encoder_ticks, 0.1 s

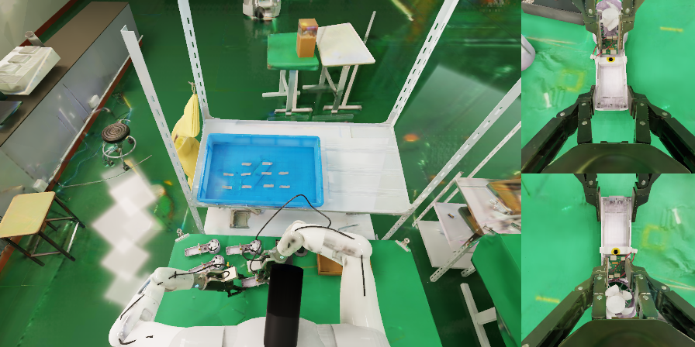R joints 105 -78 -88 76 -94 -70 49, 345 32 45, -7 30 -95, 97 22 0, 23. L joints -56 38 40 -72 71 63 1, 328 104 24, 16 -73 -67, -98 -21 0, 40. Camera -78 49 1335, 63 -1 -78, -1 -100 1
3241,1165,1051,2914,979,1257,2604,23,1416,2478,2499,1225,2850,2760,2064,40

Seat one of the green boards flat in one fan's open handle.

3241,1165,1051,2914,979,1257,2604,37,1416,2478,2499,1225,2850,2760,2064,0
